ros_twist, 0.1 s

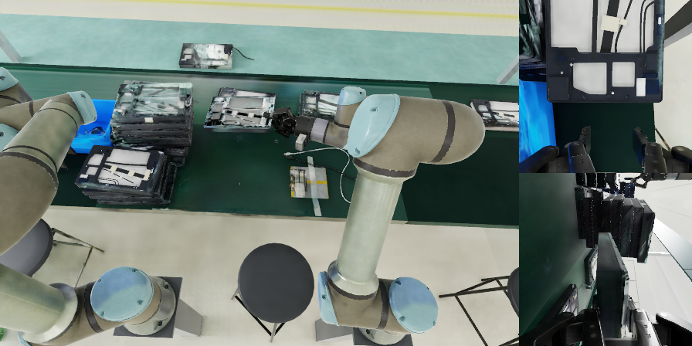R 605 9 135, 36 92 -13, 2 14 99, 29. L 394 634 146, 0 0 -100, -100 8 0, 49. Camera -110 32 927, 52 0 -85, 3 -100 2

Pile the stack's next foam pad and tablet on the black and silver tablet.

right_twist: {linear: {x: 0.281, y: 0.003, z: -0.018}, angular: {x: -0.13, y: 0.00, z: 0.05}}
right_gripper: {position: 0.000}
left_twist: {linear: {x: 0.000, y: 0.000, z: 0.000}, angular: {x: 0.00, y: 0.00, z: 0.00}}
left_gripper: {position: 0.050}
